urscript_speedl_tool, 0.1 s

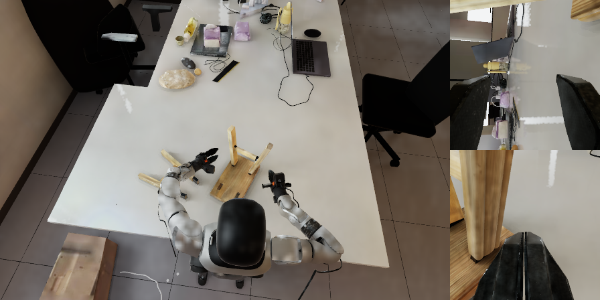R 214 937 461, -22 25 94, 98 1 22, 0. L -12 968 566, 76 16 63, -3 98 -21, 39. Camera 1057, 2 86 52, 100 -3 0

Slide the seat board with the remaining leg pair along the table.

speedl(in_tool([0.000, 0.000, 0.000, 0.00, 0.00, 0.00]), a=5) # right
rq_move(255) # right
speedl(in_tool([0.005, 0.000, 0.022, 0.07, 0.03, 0.13]), a=5) # left
rq_move(123) # left
